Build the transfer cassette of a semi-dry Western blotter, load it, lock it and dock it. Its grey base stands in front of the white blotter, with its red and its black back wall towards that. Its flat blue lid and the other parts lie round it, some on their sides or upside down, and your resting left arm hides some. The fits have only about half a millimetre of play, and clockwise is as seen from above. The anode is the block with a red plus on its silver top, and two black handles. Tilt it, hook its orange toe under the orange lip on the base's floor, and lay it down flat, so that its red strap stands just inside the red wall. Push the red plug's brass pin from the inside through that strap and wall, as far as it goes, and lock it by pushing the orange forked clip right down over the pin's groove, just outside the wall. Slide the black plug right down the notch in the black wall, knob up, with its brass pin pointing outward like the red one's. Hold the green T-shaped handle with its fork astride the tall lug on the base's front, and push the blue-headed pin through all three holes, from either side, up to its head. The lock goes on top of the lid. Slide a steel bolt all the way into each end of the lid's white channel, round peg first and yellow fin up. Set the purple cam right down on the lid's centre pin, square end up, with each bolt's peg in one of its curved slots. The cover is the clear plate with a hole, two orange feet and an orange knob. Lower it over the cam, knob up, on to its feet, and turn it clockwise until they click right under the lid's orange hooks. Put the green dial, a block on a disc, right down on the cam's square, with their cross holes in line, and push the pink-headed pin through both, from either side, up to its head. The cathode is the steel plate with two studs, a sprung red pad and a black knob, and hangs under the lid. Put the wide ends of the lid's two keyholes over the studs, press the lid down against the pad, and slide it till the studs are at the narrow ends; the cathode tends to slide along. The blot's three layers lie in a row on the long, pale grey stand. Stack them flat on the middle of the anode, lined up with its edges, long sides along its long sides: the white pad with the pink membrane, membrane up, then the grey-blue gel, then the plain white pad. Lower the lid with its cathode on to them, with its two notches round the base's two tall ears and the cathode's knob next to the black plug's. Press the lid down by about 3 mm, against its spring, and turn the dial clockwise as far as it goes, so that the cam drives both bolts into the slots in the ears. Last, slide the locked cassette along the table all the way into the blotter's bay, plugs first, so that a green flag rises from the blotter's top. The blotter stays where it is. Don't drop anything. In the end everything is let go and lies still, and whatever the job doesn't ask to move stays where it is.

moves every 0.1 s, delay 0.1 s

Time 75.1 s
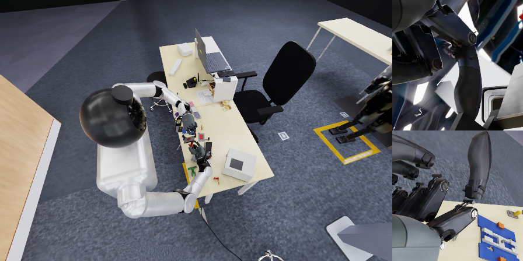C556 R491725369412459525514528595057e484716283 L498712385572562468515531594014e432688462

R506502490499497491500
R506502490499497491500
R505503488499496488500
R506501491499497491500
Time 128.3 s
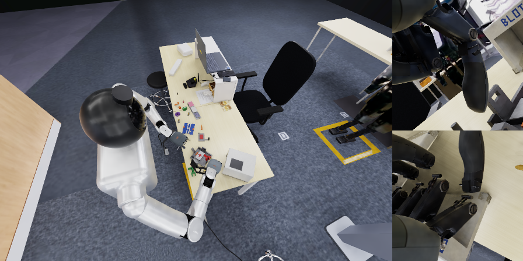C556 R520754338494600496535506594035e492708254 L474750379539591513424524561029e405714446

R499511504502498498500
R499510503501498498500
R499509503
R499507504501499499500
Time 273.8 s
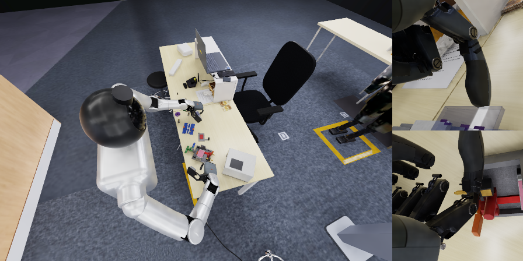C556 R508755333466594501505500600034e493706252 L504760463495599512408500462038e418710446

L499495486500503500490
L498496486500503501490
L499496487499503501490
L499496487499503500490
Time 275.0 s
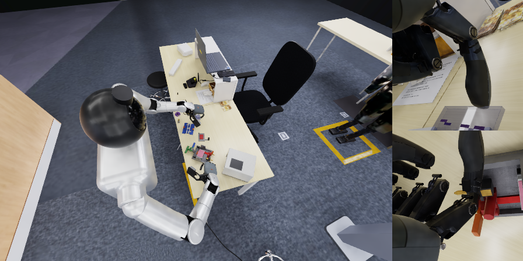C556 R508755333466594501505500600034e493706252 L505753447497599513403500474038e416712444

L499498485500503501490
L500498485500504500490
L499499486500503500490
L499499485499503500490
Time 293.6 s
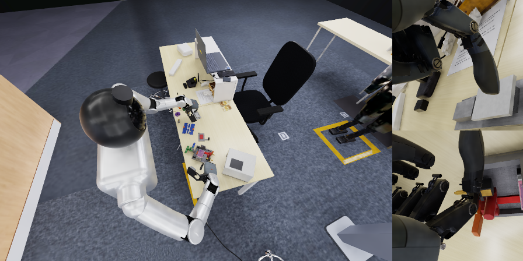C556 R508755333466594501505500600035e493706252 L489752464465591524412477458062e415712444

L499501509501498501500
L500500508
L499501508501498500500
L499501507
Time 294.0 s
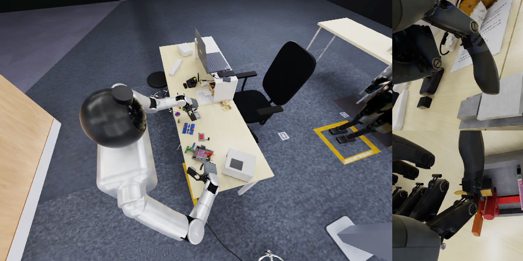C556 R508755333466594501505500600035e493706252 L488753468464590524413477456062e415711446

L499501506500499501500
L500500506
L500500505500499500500
L500500504
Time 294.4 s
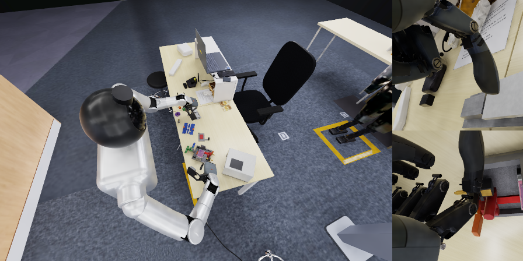C556 R508755333466594501505500600035e493706252 L488753470463590524414477455062e416711446

L499501504500499501500
L499501504
L500500504500499500500
L500500504
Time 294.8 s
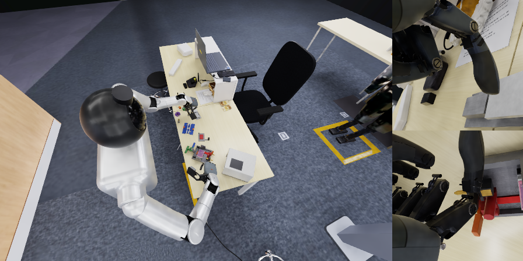C556 R508755333466594501505500600035e493706252 L487754472462589524415476454062e416711447

L500500503500499500500
L500500503
L500500503501499500500
L500500504
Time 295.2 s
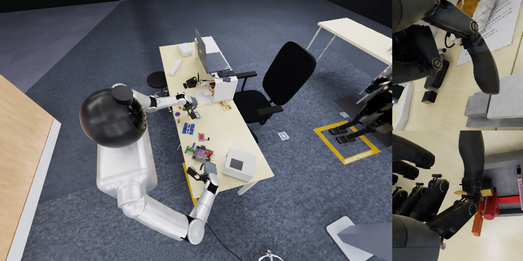C556 R508755333466594501505500600035e493706252 L487754473462589524415476452062e416710447

L500500503500499501500
L500500503
L500500503
L500500503
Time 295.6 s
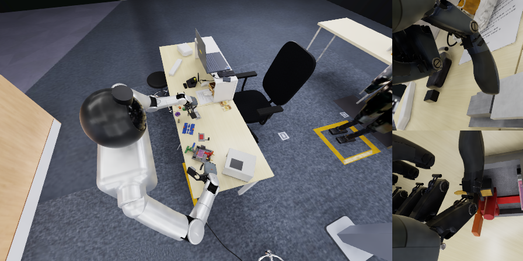C556 R508755333466594501505500600035e493706252 L487754474461589524416476451062e416710447

hold
hold
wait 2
L504503503498500496500
L508506507497501492500
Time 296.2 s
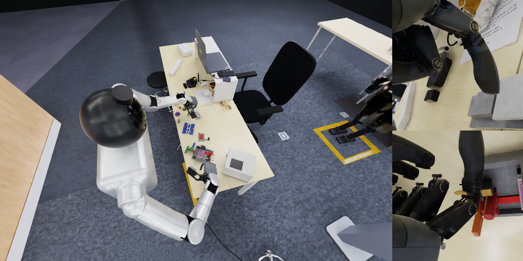C556 R508755333466594501505500600035e493706252 L487754475461589524416476451062e416710448

L507508509497501491500
L504507507497501494500
L505507507496502494500
L507506508496502492500
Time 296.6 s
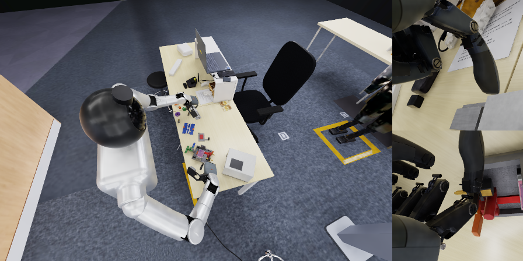C556 R508755333466594501505500600035e493706252 L491757478474595519412485455062e415709450

L506506509497501493500
L506506508497501493500
L504503505498501496500
L502503504499500497500
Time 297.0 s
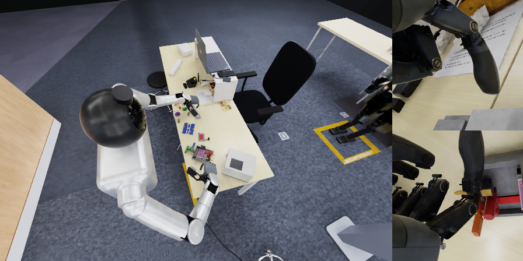C556 R508755333466594501505500600035e493706252 L494759481484598516410492457062e414708452

L504505504498501496500
L503507504498501496500
L504505504499500496500
L503504503498500497500
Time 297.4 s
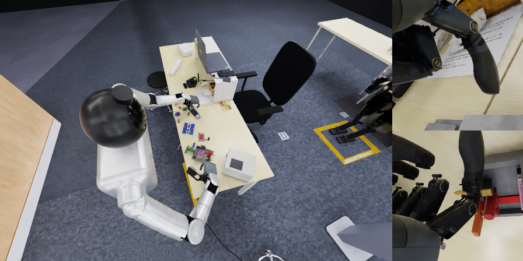C556 R508755333466594501505500600035e493706252 L495761483490599514409497458062e414708452

L503504502498501497500
L503503501
L501504500
L501504499
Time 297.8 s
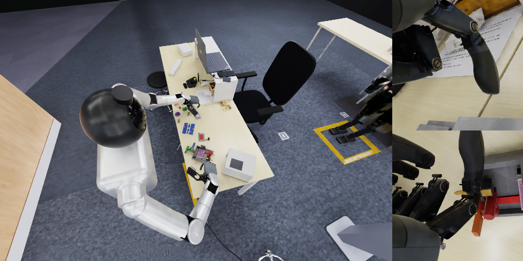C556 R508755333466594501505500600035e493706252 L496762484494599512409499459062e415708452

L501505498
L501504498
L501504498
L501504498
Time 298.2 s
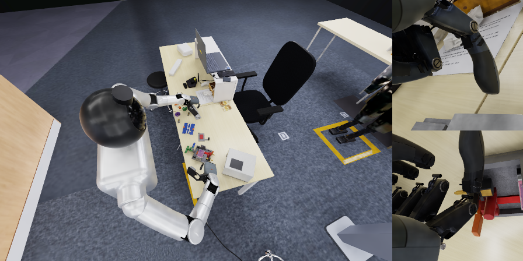C556 R508755333466594501505500600035e493706252 L496764484494599512409500459062e416707452

L501504498
L501503498
L501503497
L501504497
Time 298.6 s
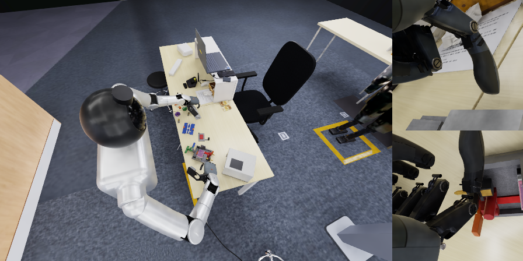C556 R508755333466594501505500600035e493706252 L496765484494599512409500459062e417707452

L501504498
L501504498
L501503498
L501503498
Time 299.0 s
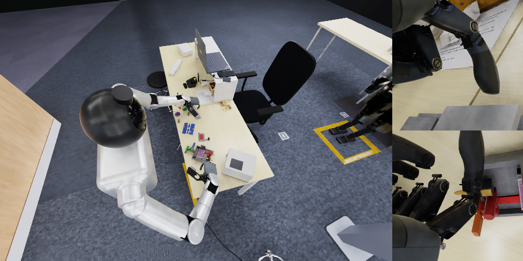C556 R508755333466594501505500600035e493706252 L496766484494599512409500459062e417707451

L501502498
L501501498
L501500498
L501500498
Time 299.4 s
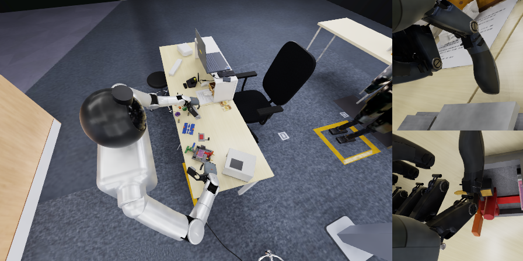C556 R508755333466594501505500600035e493706252 L496767484494599512409499459062e417707451

L501500498
L500500498
hold
hold
hold
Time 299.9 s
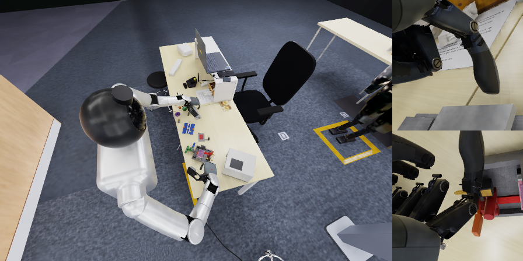C556 R508755333466594501505500600035e493706252 L496767484494599512409500459063e417707451

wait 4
L500500500500500499460
L500500500500500499460
L501500500500500500460
L501500500500500500466
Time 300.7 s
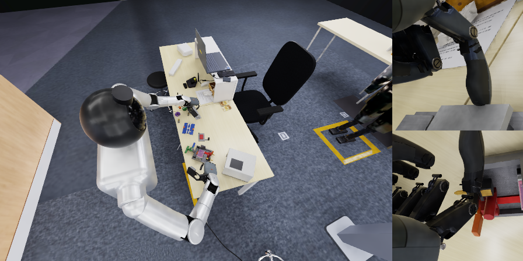C556 R508755333466594501505500600035e493706252 L496767484494599512409500459040e417707451

L500500500500500500466
L500500500500500500466
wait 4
L500488497
L501476494500501500490
L501482492500502499490
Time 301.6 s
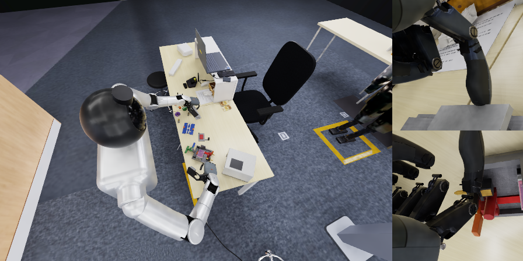C556 R508755333466594501505500600035e493706252 L497765482494599512409499459040e417708451

L500494490500503500490
L499500487
L501499486500503500490
L501500484500503500490
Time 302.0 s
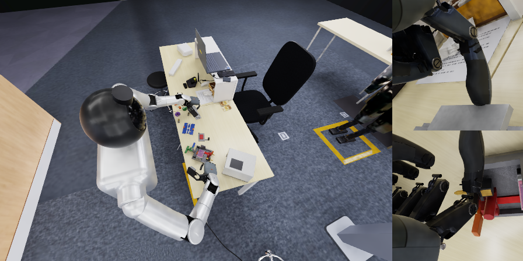C556 R508755333466594501505500600035e493706252 L497760478495599512407500463040e414709451

L501499484500503500490
L501499484500503500490
L500500489
L500500489500503500490
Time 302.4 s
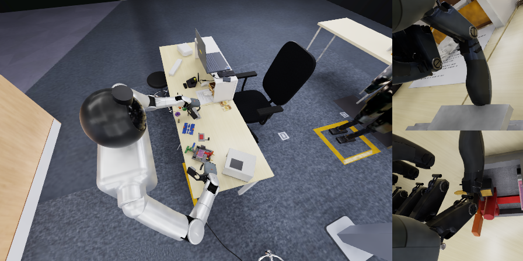C556 R508755333466594501505500600036e493706252 L498760472496599512406500466040e413710449

L501500486500503500490
L501500484500503500490
L501500484500503500490
L501500485500503501490
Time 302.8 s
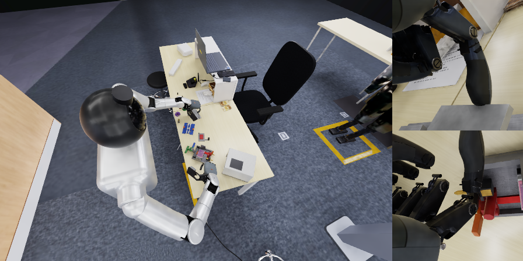C556 R508755333466594501505500600036e493706252 L498759467496599513405500470040e412711448

L501500485500503501490
L501499485500503500490
L500500488
L500500488500503500490
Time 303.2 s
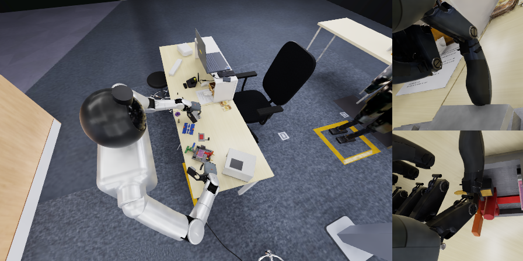C556 R508755333466594501505500600036e493706252 L499759461496599513404500474040e412712446

L501500486500504500490
L501500485500503500490
L501499485500503500490
L501499485500503500490
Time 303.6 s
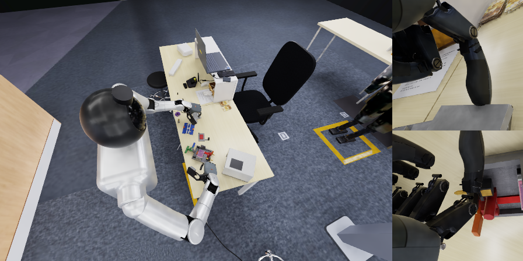C556 R508755333466594501505500600036e493706252 L499759456497599513403500478040e411713445

L501500485500503500490
L501500484500503500490
L501500487
L501500488500503501490
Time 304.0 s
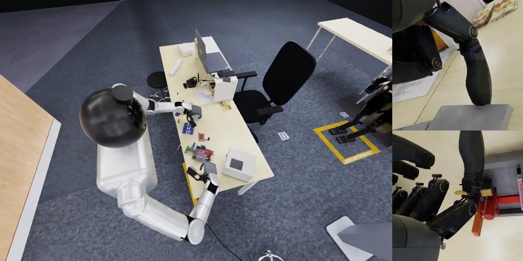C556 R508755333466594501505500600036e493706252 L500758450498599513402500481040e411714443

L500499486500503501490
L502498485500503500490
L502499485500503499490
L501499485500503500490
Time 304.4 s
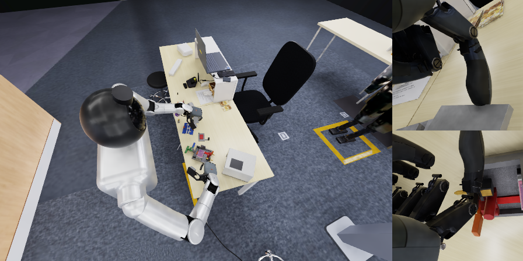C556 R508755333466594501505500600036e493706252 L501758444498599513401500485040e412714442

L501499485500503500490
L501499485500503500490
L501500488
L501500488500503500490
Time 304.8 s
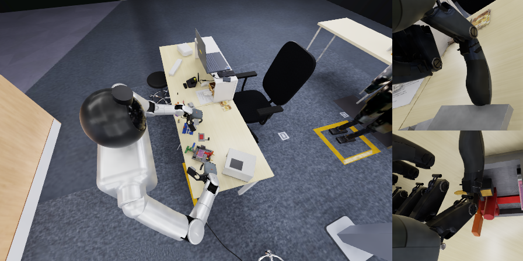C556 R508755333466594501505500600036e493706252 L501758439498599513401500489040e412715440

L500499486500503500490
L501499484500503500490
L501499484500503500490
L501499485500503500490
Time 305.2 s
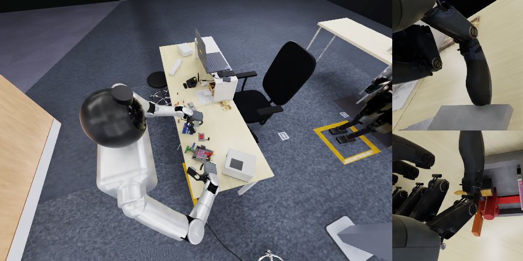C556 R508755333466594501505500600036e493706252 L502757434499599513400500492040e413715439

L501499485501503500490
L501499485501503500490
L502499488
L502499488500503500490
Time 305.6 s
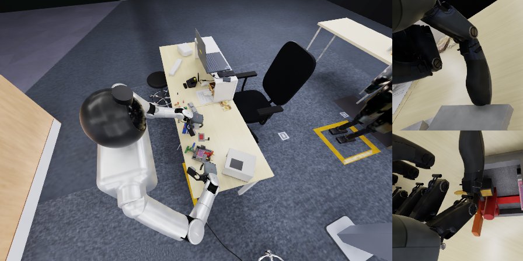C556 R508755333466594501505500600036e493706252 L502757427499599513400500497040e414716436

L502498486500503500490
L502498485500503500490
L502498485500503500490
L502498486500503500490
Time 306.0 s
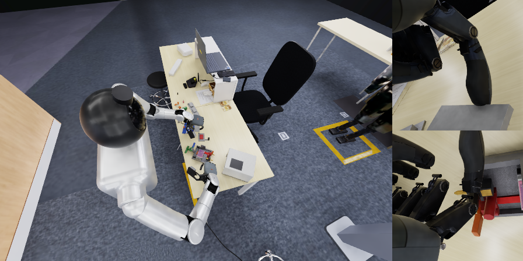C556 R508755333466594501505500600036e493706252 L502757422499599513400499501040e415716434

L502498486500503499490
L502497485500503499490
L502498488
L502498488500503500490
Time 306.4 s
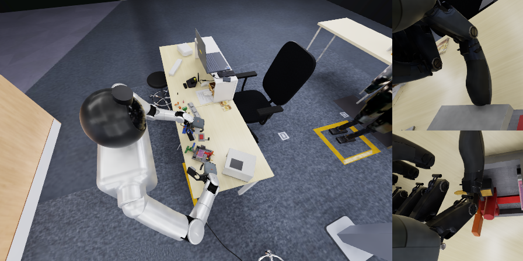C556 R508755333466594501505500600036e493706252 L503757416500599513400500505040e416716433

L502498487500503500490
L502499485500503500490
L502499485501503500490
L502499486501503500490
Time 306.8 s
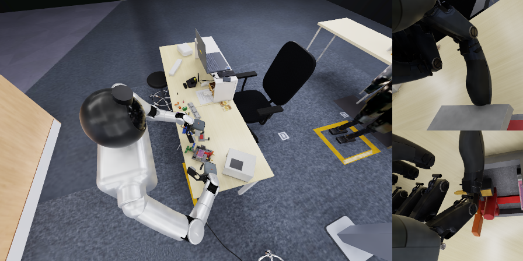C556 R508755333466594501505500600036e493706252 L504756411501599513400500509040e417716431

L502498486500503500490e506498500
L502499486500503500490e506498500
L502499490
L502499489500502500490
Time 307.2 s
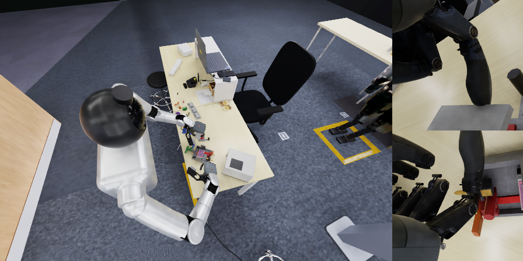C556 R508755333466594501505500600036e493706252 L504756405501599513401500513040e419716430

L502498486500503500490
L502498485500503500490
L501499485500503500490
L501499486500503500490
